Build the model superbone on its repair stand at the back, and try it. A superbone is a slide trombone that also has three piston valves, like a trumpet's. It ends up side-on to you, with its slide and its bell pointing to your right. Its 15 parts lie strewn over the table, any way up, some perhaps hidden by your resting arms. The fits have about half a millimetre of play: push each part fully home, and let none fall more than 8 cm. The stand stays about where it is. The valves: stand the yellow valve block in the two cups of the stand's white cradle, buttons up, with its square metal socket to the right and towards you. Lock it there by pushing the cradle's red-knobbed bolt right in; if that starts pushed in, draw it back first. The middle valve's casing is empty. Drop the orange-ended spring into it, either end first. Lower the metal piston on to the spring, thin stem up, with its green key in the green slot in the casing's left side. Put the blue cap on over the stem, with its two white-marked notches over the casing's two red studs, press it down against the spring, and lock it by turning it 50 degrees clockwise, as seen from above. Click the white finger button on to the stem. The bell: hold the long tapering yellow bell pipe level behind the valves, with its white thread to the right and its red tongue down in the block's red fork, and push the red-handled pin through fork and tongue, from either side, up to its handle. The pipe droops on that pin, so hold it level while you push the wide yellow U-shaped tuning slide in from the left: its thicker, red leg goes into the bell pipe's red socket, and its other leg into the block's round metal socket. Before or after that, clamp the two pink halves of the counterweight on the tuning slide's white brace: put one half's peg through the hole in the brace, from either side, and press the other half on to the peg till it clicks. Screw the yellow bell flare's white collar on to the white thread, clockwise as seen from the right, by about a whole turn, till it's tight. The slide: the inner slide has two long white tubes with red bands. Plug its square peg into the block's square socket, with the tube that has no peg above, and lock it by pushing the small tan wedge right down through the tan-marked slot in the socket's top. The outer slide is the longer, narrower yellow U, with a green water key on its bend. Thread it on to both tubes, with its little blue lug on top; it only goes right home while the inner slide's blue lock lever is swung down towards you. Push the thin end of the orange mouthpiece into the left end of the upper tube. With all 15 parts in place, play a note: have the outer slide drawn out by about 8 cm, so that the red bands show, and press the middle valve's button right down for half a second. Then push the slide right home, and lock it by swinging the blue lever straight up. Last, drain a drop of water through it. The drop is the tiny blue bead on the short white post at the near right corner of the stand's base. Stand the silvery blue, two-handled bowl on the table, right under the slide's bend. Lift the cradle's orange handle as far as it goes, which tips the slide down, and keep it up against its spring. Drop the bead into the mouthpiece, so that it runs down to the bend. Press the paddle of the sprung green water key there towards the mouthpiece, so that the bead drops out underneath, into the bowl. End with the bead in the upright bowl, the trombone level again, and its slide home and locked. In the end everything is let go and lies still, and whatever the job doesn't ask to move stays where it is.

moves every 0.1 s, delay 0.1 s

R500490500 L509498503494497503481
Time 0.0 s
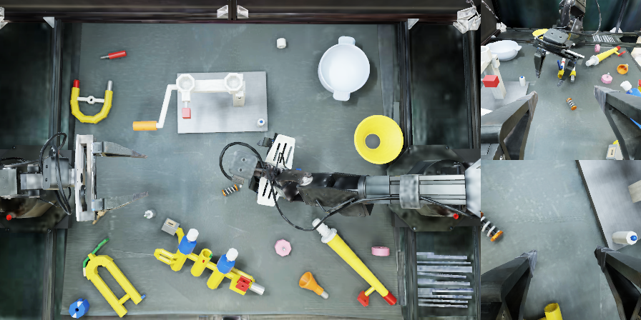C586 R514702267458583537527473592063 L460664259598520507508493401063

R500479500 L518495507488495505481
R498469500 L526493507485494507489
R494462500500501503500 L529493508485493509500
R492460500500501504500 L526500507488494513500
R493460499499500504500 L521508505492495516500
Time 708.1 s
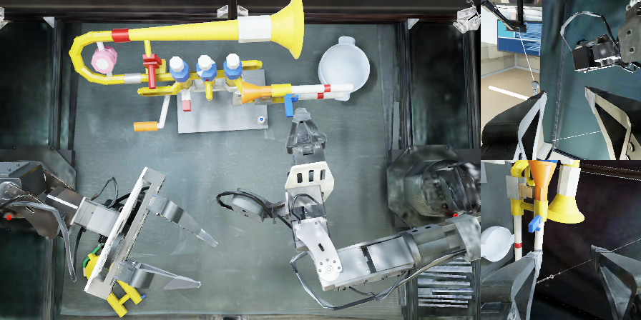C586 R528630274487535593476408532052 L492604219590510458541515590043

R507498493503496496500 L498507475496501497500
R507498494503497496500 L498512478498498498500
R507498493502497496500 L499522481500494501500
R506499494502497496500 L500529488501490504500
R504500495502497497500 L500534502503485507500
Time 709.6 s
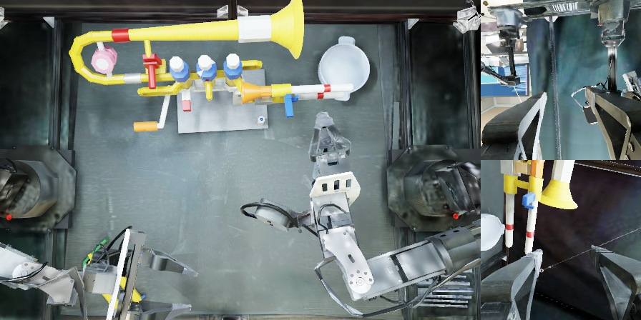C586 R534628272485532593472408527052 L484639204591537481520501598043

R497503496 L476536485507505512500
R497503496 L475536486507506512500
R496503496 L475534487507506512500
R496503496 L473534487508507512500
R497504497 L472533488508507512500
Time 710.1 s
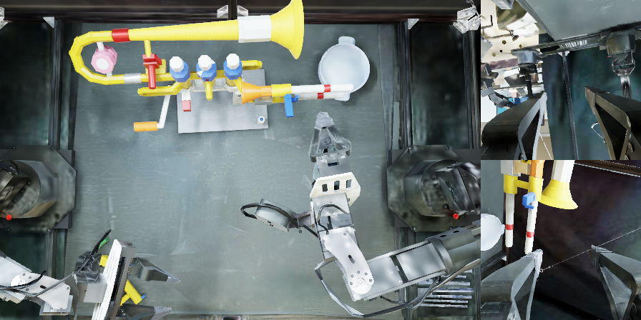C586 R534627272485532593472408527052 L475653199582553479527495596043

R497504497 L473531488507507511500
R498504497 L471530490507508511500
R497503497 L469530491508509512500
R497503497 L471527492507508511500
R497504497 L470526492507508511500
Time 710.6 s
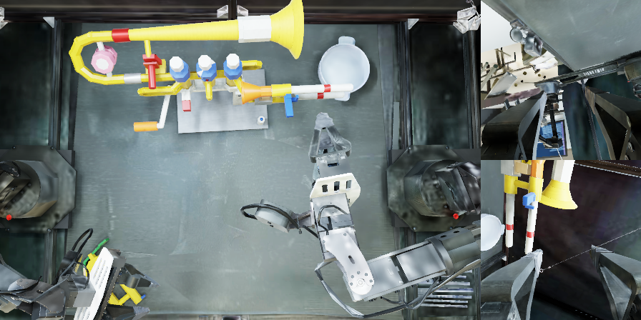C586 R534627272485532593472408527052 L461667194567570478540491591043

R497503497 L467527492507509511500
R497503497 L469525493506509510500
R497504497 L468524495506509510500
R497504497 L466524496507510511500
R497503497 L469521496506509510500
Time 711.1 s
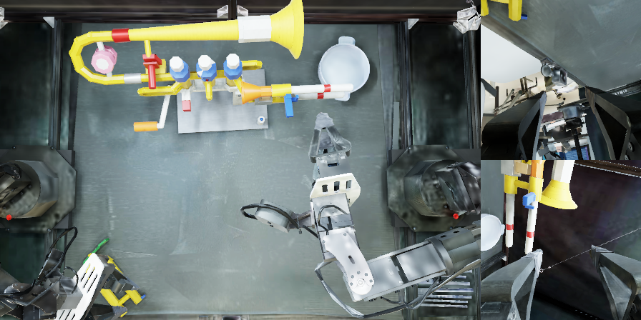C586 R534627272485532593472408527052 L449676191554581477552490585043

R497504497 L467521497506510510500
R497504497 L465522497506511511500
R497503497 L467519498506510510500
R497503497 L467518499506510511500
R497504497 L464519500506511511500
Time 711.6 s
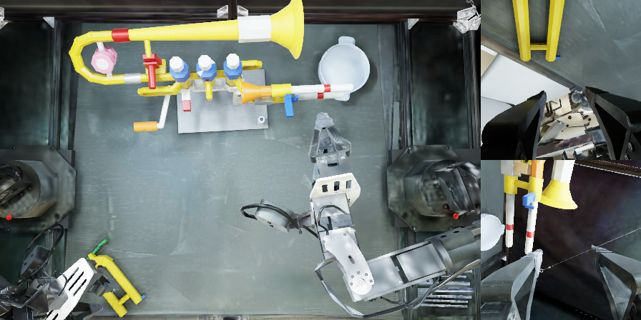C586 R534627272485532593472408527052 L434685189535591477566493574043

R497503497 L470516500504509509500
R497503497 L473515500504508508500
R498504498 L476515501504507507500
R498503498 L482512501503506506500
R498503498 L489514500502504504500
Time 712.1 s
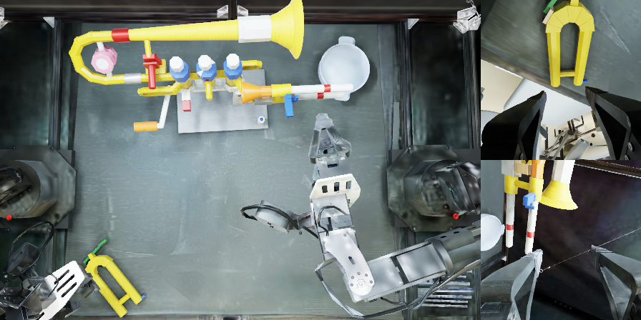C586 R534628272484532593471408527052 L422691188522595478575498566043

R498503498 L494516500502503502500
R497503498 L497514500
R497503498 L499512500
R499502499 L499512500
R499502499 L500511500
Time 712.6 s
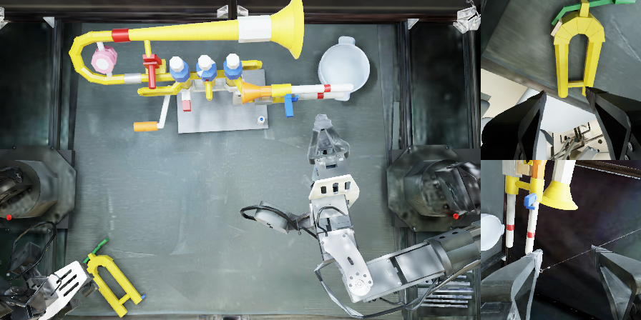C586 R534628271484532593471408527052 L421695187519596479576499565043

R499502499 L500511500
R499502499 L500511500
R499502499 L500509501
R499502499 L500508502
R499502499 L500506502
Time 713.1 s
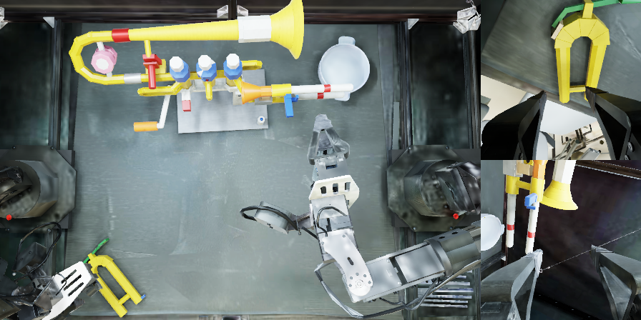C586 R534628271484532593471408526052 L421699187519596479577499564043

R499502499 L500505502
L499503502
L499503503
L499503502
L500502502
L499503503
L500502502
L501512501
L502521500
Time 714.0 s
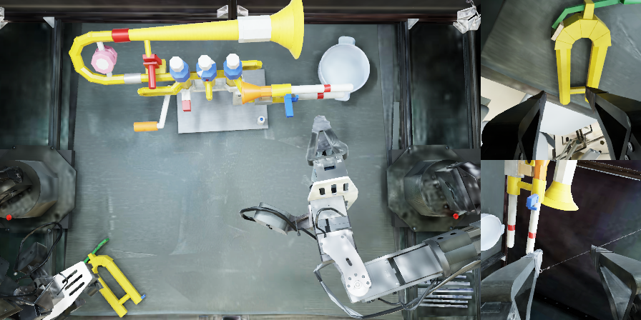C586 R533628271484532593470408526052 L422700186519596479577499564043

L502519501
L502517501
L503517501
L503516501
L502514502
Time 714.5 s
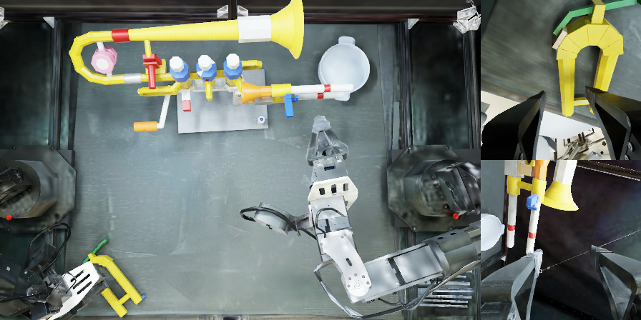C586 R533628271484532593470408526052 L422707185519596479577499563043

L502512503
L502511502
L501508503
L501508503
L501509503
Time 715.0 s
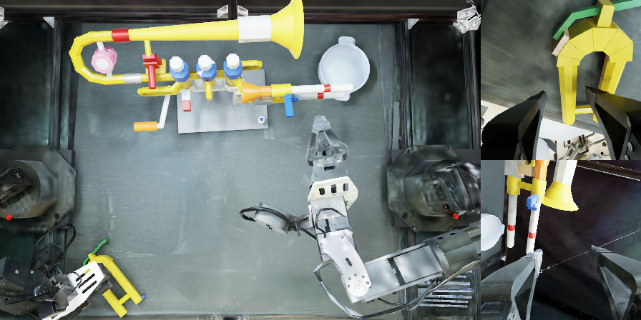C586 R533628271484532593470408526052 L423711185519596479577499563043

L502508503
L502507503
L501505503
L500504504
L500503504
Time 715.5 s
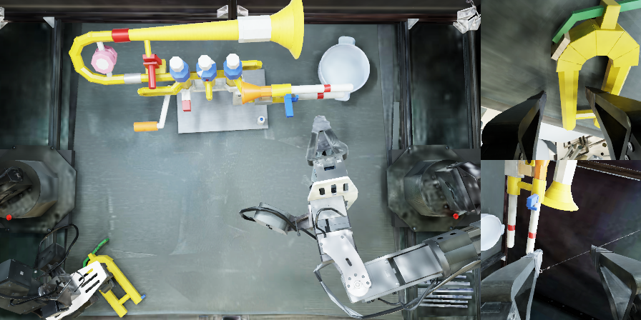C586 R533628271484532593470408526052 L423713184519596479577499563043

L500502504
L500502504501500501460
L500502504501500501460
L500502503501500500471
L500501503500500500483
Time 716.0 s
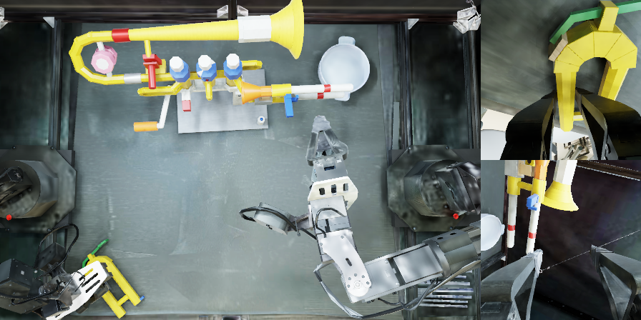C586 R533628271484532593470408526052 L423713184518596479577499563018

L500501503500499500483
L500502503500500500483
L500501503
L500501504
L500502504
L500502504
L500502504
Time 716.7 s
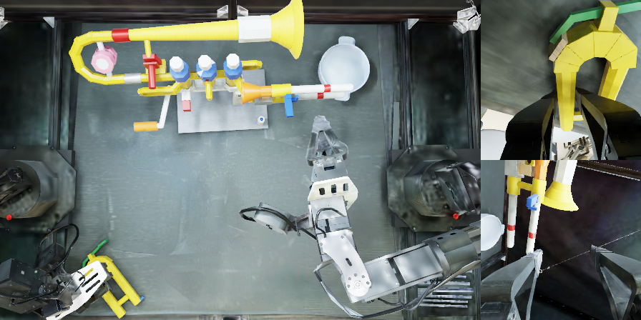C586 R533628271484532593470408526052 L423713184518596479577499563018

L500502503
L500502504
L500501504
L500491504
L500480504
L505473502500499499490
L510471498499498498490
L523474497497494496490
L533476495495492494490
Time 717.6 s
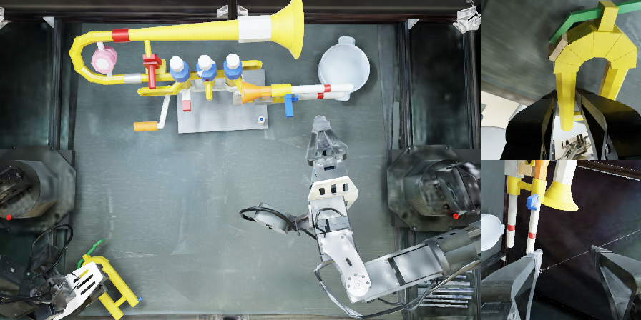C586 R533628271484532593470408526052 L425705185519596480576498565018

L528484496495494495490
L530485498495493495490
L536483498494492493490
L541481499494491492490
L540477501492491491490
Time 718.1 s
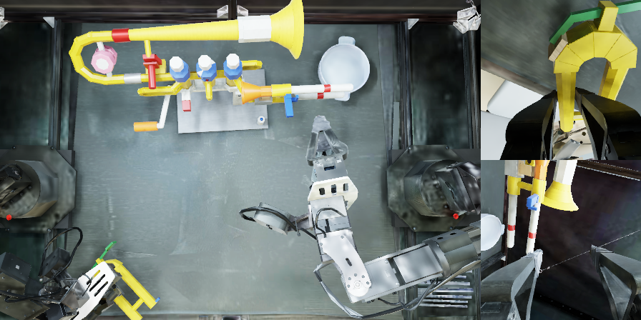C586 R533628271484532593470408526052 L438699185528593477568497573018

L538472503490491489490
L527477501492494491490
L516476502489497489490
L508473503486499487490
L509471502483499485490
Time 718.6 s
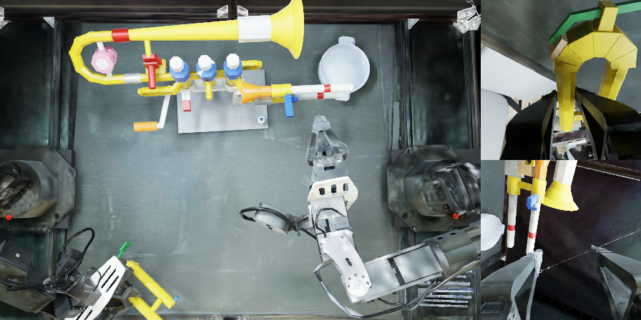C586 R533628271484532593470408526052 L449688186545583466561499579018

L510472499483499485490
L513472495483500484490
L514471494483501484490
L516470492484502484490
L519468489484502483490
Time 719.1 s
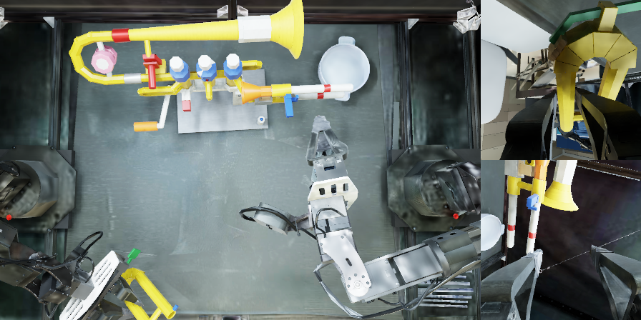C586 R533628271484532593470408526052 L453676185560562450562505579018

L523468488488503483490
L526468488492503483490
L521476491495502487490
R501503489498496505493 L526473493498503486490
R502506477497493509493 L532471495500505483490
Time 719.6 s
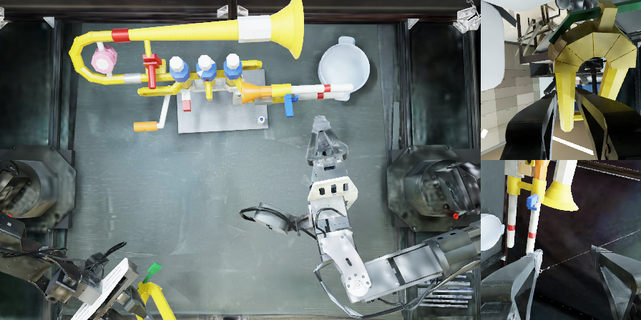C586 R533629270483532593471408526049 L462665180568541439567499574018

R502505476496493509500 L528474497500504485490
R501506472495491511500 L528474498501505484490
R499508467494490513500 L530471496502507481490
R498506474495492510500 L524476498502505485490
R496507472495491510500 L524477499502506485490
